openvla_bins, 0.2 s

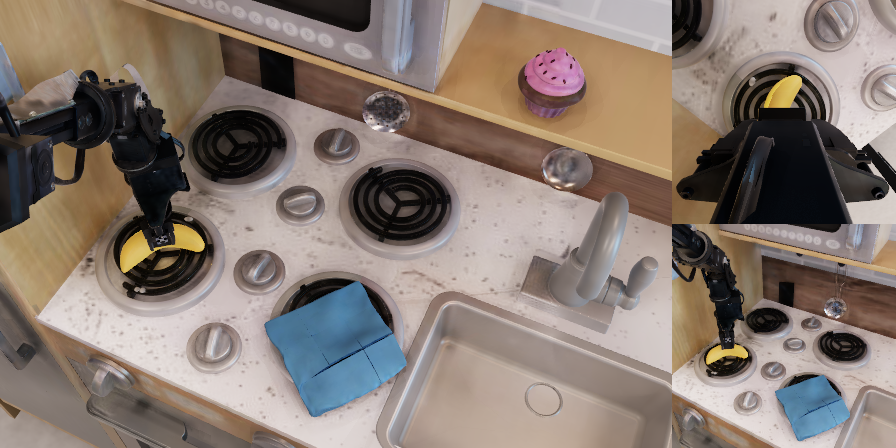R -176 -5 752, 2 58 81, 34 76 -55, 41. Camera 688, 0 -57 -82

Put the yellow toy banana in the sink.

126 129 133 129 129 130 214
